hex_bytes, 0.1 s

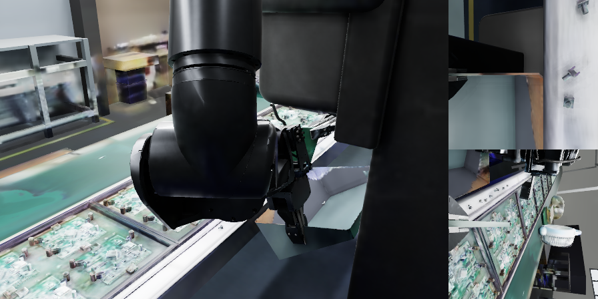R 233 348 912, -86 24 -44, -45 3 89, 7. L 150 457 616, 26 96 -13, 56 -4 83, 3. Camera 450, 0 40 92, 100 0 0

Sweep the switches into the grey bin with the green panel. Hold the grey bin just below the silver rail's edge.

8167D1856800800800FFF7FE8057FD800800800FFF
